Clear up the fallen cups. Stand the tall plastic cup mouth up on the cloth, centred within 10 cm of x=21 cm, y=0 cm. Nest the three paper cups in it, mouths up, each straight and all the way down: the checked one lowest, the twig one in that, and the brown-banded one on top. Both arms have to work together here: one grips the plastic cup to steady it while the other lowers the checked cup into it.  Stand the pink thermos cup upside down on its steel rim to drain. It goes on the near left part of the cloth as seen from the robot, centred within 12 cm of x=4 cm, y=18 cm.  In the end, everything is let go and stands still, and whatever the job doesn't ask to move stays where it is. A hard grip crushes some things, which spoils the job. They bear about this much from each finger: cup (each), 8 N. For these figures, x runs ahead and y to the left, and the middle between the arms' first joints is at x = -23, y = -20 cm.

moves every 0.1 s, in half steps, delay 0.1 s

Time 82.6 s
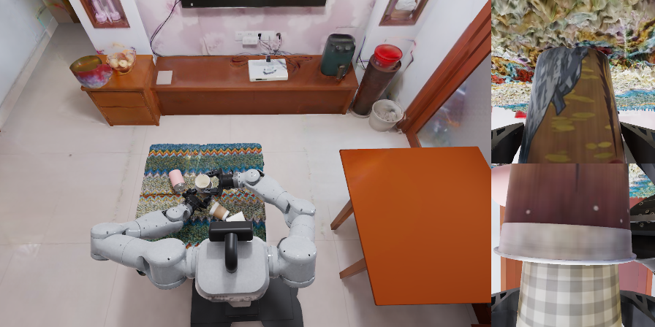C559 R446799403401512499501501400068e558764348 L450825405543547577413501549069e378740316

R500516498
R500514498
R500514498
R499512496
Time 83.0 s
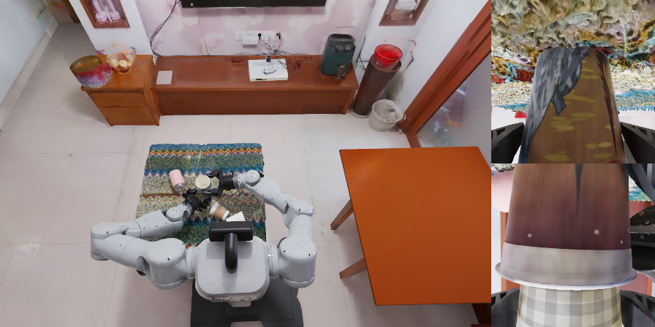C559 R446801403401512499501501400068e557764348 L450825405543547577413501549069e378740316

R499510496
R500510498
R500508498498500500504
R500506498
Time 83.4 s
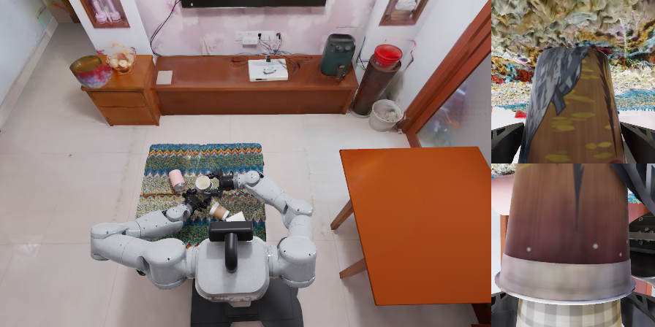C559 R446803403401512499501501400068e556765347 L450825405543547577413501549069e378740316

R500504498
hold
hold
hold
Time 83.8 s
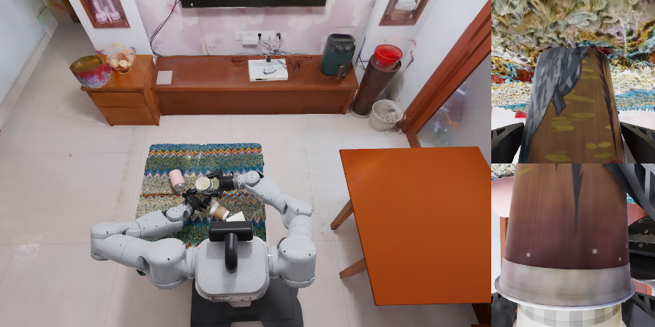C559 R446803403401512499501500400071e556765347 L450825405543547577413501549069e378740316

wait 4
R506500499
R512500500
R518500501
R520500501
R518500501
R518500501
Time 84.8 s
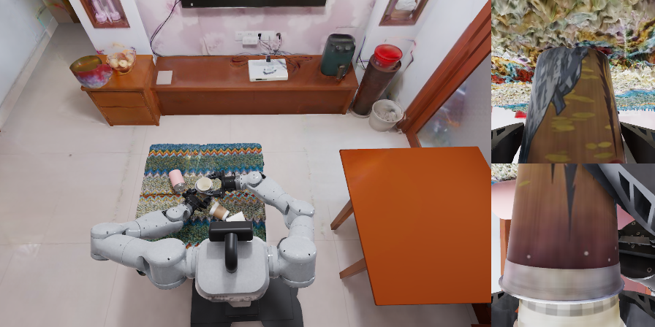C559 R449804403401512499501500400071e558765347 L450825405543547577413501549069e378740316

R518498501
R521498503
R521498503
R521498503
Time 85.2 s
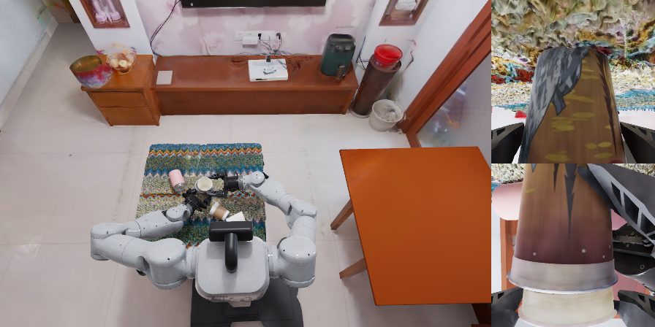C559 R453804403401512499501500400071e561764346 L450825405543547577413501549069e378740316

R520498501
R518498501
R512498502
R516490502500500500508
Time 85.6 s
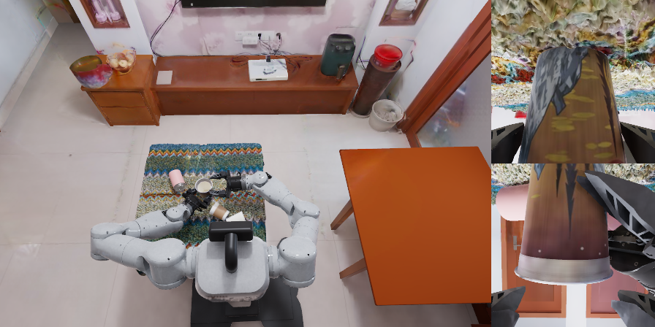C559 R456804403401512499501500400071e563764345 L450825405543547577413501549069e378740316

R522482501500500500507
R519486503
R507492505
R501496504
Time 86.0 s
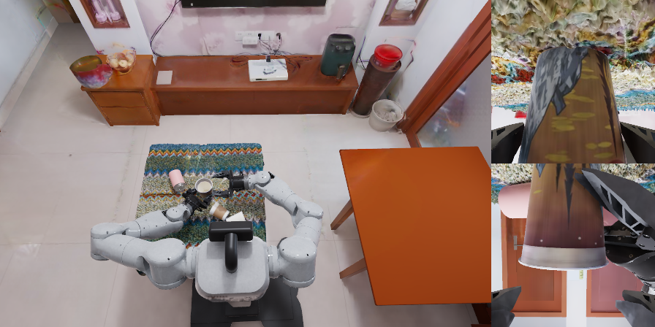C559 R459802402401512499501499400077e566764345 L450825405543547577413501549069e378740316

R501496504
R501496504
R501496504
R500496502
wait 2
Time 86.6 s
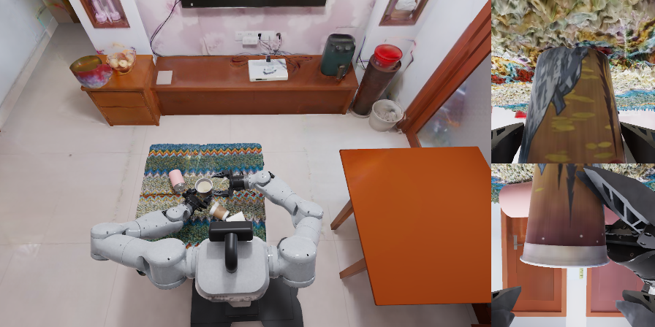C559 R458801403401512499501499400077e567763345 L450825405543547577413501549069e378740316

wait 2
R502478502
R505454503
R509450507500498498500
R511462506
R531442518497496496500
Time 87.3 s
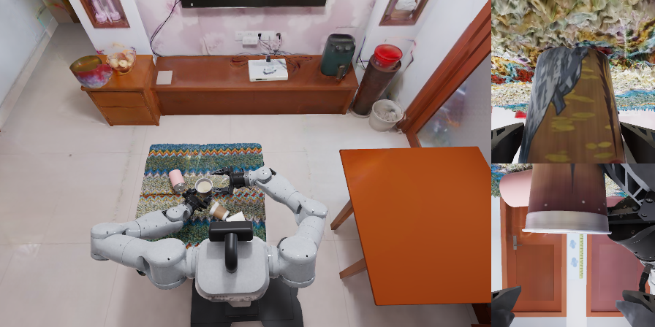C559 R460793404401514498502499400077e571759346 L450825405543547577413501549069e378740316

R548418525497494496500
R562404539502500500500
R566412537504504501500
R570414534507504503500
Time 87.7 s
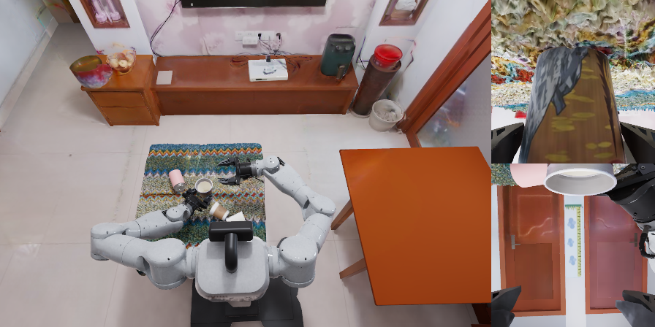C559 R471777410401515497503497400077e577752347 L450825405543547577413501549069e378740316

R568408534507504505500
R540444522505504503500
R513482508
R497502496
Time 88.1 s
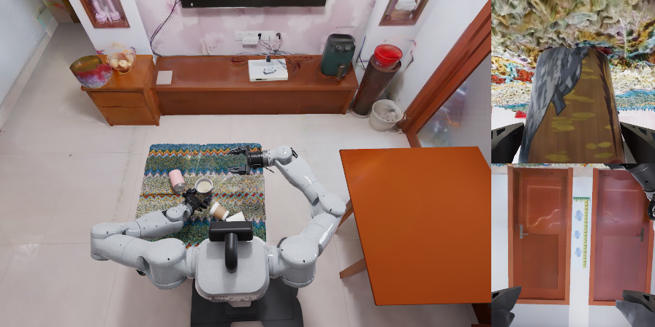C559 R480764414401512499501501400077e582748346 L450825405543547577413501549069e378740316

R498504498
R500504498
R500504498
R500504498
R500504498
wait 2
